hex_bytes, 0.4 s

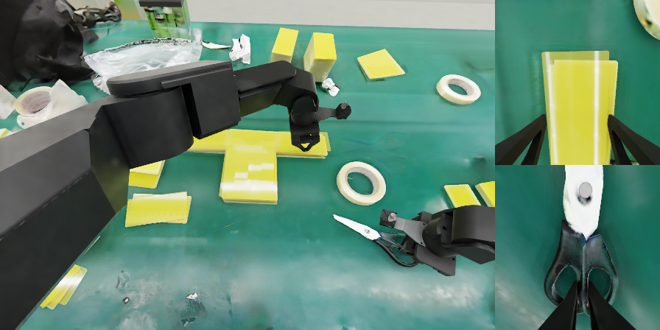R 365 510 79, 0 100 0, 47 0 88, 11. L 168 489 365, 27 96 -1, -4 0 -100, 66. Base. Camera 525, 2 87 49, 100 -2 0

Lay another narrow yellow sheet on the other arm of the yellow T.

7FB7FA8127FB800805C8C7F380E82E7F97EA7FD33E800800800
